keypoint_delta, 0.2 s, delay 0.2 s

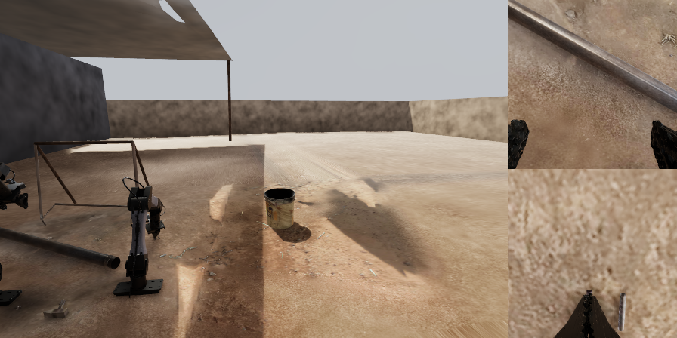R -613 758 1393, -19 96 22, 80 2 60, 2. L -1190 468 1159, -6 88 47, 99 -1 14, 94. Camera 785, 0 23 97, 100 0 0

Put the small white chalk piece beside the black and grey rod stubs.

R498461501487498495504498509 L500500500
